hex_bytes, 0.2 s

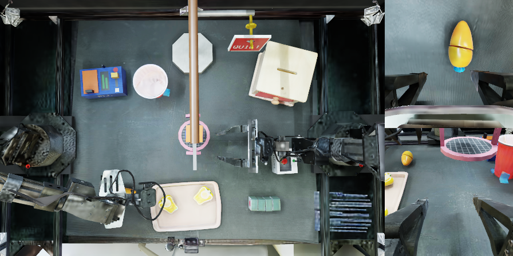R 80 764 -23, -98 18 0, 0 -1 100, 59. L -240 786 -159, -22 97 -1, 5 0 -100, 59. Camera 861, 0 100 4, 100 0 0

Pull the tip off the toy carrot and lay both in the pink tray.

80080080080080080001480384D8278067DB810003
